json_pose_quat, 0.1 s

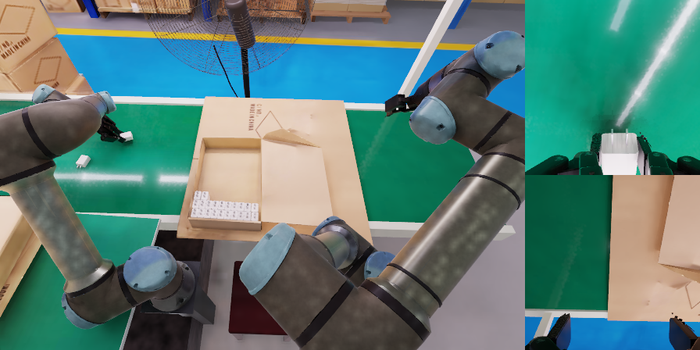R 378 -359 417, 49 2 -87, -3 100 0, 88. L 596 640 35, 18 -47 -87, 93 37 0, 34. Camera -193 14 945, 56 1 -83, 3 -100 1
{"right": {"position": [0.378, -0.359, 0.417], "rotation": [0.252, -0.012, 0.968, 0.005], "gripper": 0.088}, "left": {"position": [0.596, 0.640, 0.035], "rotation": [0.214, 0.542, 0.800, -0.147], "gripper": 0.034}}

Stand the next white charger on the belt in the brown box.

{"left": {"position": [0.579, 0.599, 0.083], "rotation": [0.182, 0.570, 0.783, -0.171], "gripper": 0.024}}
